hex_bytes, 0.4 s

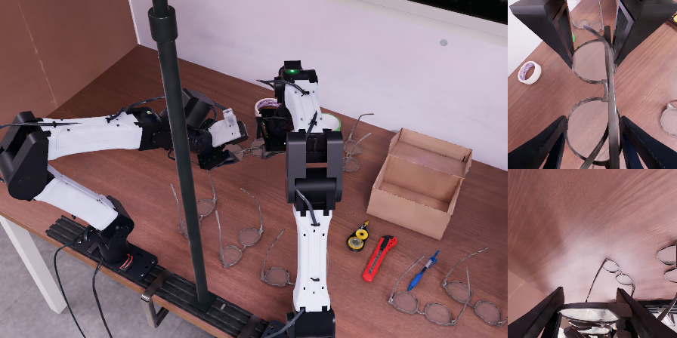R 21 843 891, -39 90 20, 26 31 -91, 49. L -55 830 866, 63 66 41, 26 32 -91, 49. Camera 1021, 0 72 70, 100 0 0

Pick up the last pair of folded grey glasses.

801801804801806815900800807801800800800303
